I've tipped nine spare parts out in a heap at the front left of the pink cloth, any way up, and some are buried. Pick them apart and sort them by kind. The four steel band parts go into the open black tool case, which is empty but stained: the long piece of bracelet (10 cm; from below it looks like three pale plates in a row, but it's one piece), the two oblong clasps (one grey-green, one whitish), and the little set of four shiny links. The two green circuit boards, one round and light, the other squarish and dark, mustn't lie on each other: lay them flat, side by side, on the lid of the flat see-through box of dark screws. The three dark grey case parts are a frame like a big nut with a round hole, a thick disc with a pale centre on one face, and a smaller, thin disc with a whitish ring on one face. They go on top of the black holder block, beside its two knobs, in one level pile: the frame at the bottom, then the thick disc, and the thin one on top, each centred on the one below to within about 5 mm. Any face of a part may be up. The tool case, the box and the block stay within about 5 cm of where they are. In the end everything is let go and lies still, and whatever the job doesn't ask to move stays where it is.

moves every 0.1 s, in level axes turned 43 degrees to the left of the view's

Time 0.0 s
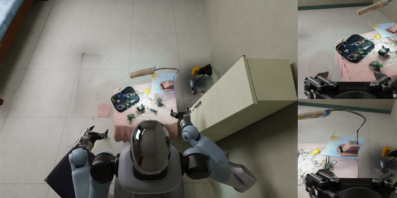C574 R562680250550555566580498441104e525640109 L433685318568560543553501415104e345646204

L516510498495500507460
L531520496491500513460
L552522492489502517460
L554543484483501526460e457400741
L561558476477501534470e524422763
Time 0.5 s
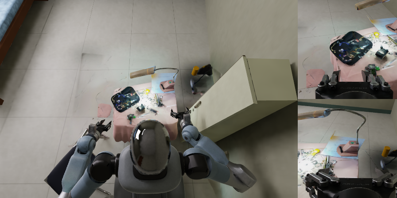C574 R562680250550555566580498441104e525640109 L454687318564568535553495415044e330635242

L558571474475501544483e584441758
L538581483476500555495e630445732
L520590498478499565500e664432709
L505600513480499574500e688414689
L499605526482501580500e717387670
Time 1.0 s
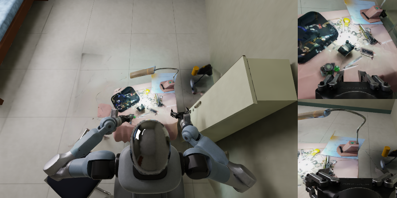C574 R562680250550555566580498441104e525640109 L489701297558581503546470417033e355639292

L489597539490503576500e703385641
L481586557499503569500e686386614
L468562577509502559500e649388587
L461538592515499546500e609400559
L466515591517497531500e569422535
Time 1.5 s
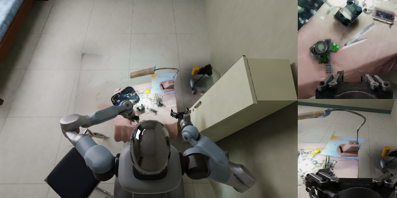C574 R562680250550555566580498441104e525640109 L488725298507599490552488416033e398623321

L481500566513497515500e532455515
L495498523505499504500
L498501500
hold
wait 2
L500506502
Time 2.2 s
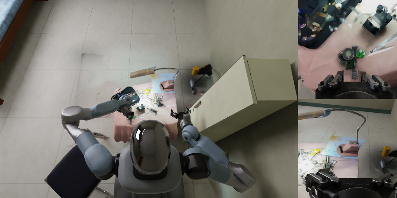C574 R562680250550555566580498441104e525640109 L485724309499600498554499416033e405613325

L501512504500498500500
L501516503
L501517503e513493501
L501514501e514488502
L499509504
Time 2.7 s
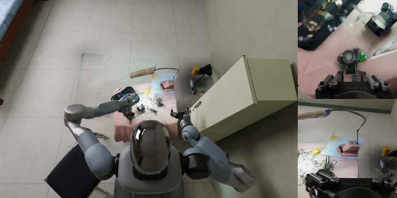C574 R562680250550555566580498441104e525640109 L486731310499600497556498417033e409611325

L499506503
L500504501e509490501
L500503500500499500482e511485502
L500500502500500500482
L500500502500500500488
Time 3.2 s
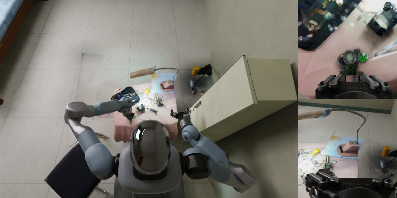C574 R562680250550555566580498441104e525640109 L486733310499600497556498417024e412608325

L500500501500500500493
L500500501500500500493
L500500501500500500493
L500490501
L500480501
L512481497501511500490
L523487492501522500490e536468498
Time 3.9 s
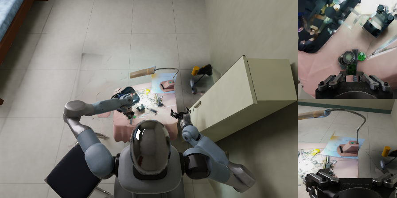C574 R562680250550555566580498441104e525640109 L487727311498600498551499414024e412605326

L532494486500529500490e569442490
L530498495502532501490
L528500499503533501490
L529501497502532501490e559469470
L531500495502532500490
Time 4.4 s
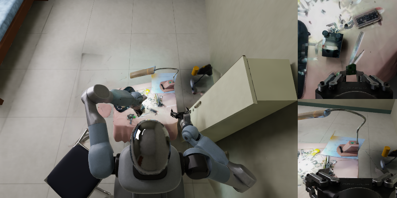C574 R562680250550555566580498441104e525640109 L503727303498600497496497400024e446582315

L532500495502532500490
L532501491501532500490e535498475
L534502489500532500490e535500473
L533501491501533500490
L535501492501532500490
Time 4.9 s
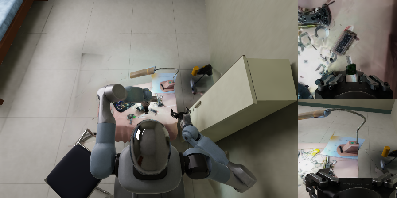C574 R562680250550555566580498441104e525640109 L520727298498600500439499421023e463581303

L533502489501532500490
L536502486499531499490
L533501484498528500490
L530501486498523500490
L518501491498512499490
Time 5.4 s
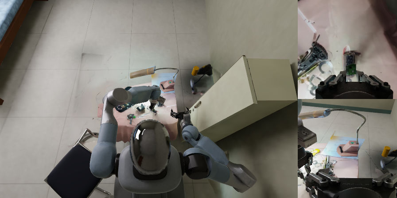C574 R562680250550555566580498441104e525640109 L537728294497600503406498467023e465598302

L507501494
hold
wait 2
L502509497
L503518492
L500516491
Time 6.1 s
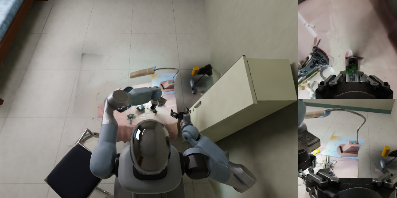C574 R562680250550555566580498441104e525640109 L539731293498600503405499468023e465604302

L500509493
L501502499500500500514e497511501
L500501498500500500510e496511502
L500501497499499500507
L499501498
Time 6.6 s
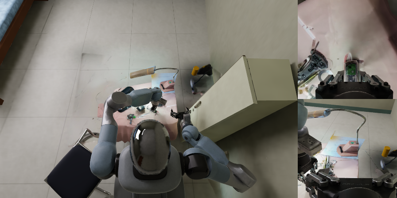C574 R562680250550555566580498441104e525640109 L539733291498600502406499467032e463608303

hold
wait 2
L500493499
L500487500
L492475505500490500500
L482467509500479500500
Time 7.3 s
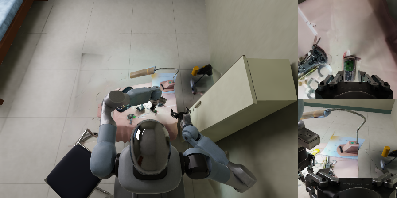C574 R562680250550555566580498441104e525640109 L536727293497600502410498457032e461604305

L469477517500472500510e475468523
L460490520500468500510e489443511
L449498530502467501507
L445498537503464502500e491441501
L439499540503461502500e482454506
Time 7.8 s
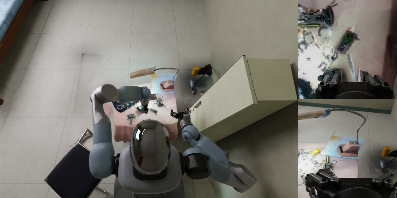C574 R562680250550555566580498441104e525640109 L517723301499600498448498415042e453584311

L438499540503460502500e471469513
L441500534501463502500
L447500527500466501500
L459506520500472501500e474495511
L469511514500477501500e489496504
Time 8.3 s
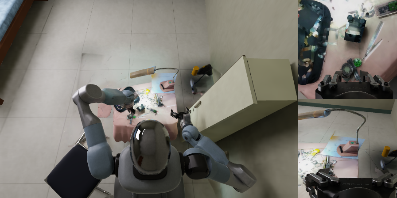C574 R562680250550555566580498441104e525640109 L493724315498600498508498400042e438577318

L483508508501488501500
L492503503
hold
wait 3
L503505500
L506511501
